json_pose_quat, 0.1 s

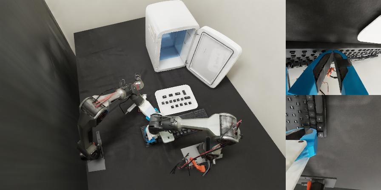R 82 7 38, 1 4 -100, -96 -27 -2, 14. L 173 -75 31, -39 -55 -74, 63 -74 22, 0. Camera -135 26 955, 48 0 -88, -2 -100 -2
{"right": {"position": [0.082, 0.007, 0.038], "rotation": [0.017, -0.796, 0.606, 0.008], "gripper": 0.014}, "left": {"position": [0.173, -0.075, 0.031], "rotation": [0.216, 0.887, 0.287, -0.291], "gripper": 0.000}}

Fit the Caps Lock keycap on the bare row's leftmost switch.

{"right": {"position": [0.082, 0.011, 0.038], "rotation": [0.018, -0.795, 0.607, 0.009], "gripper": 0.008}, "left": {"position": [0.172, -0.072, 0.010], "rotation": [0.199, 0.889, 0.294, -0.289]}}
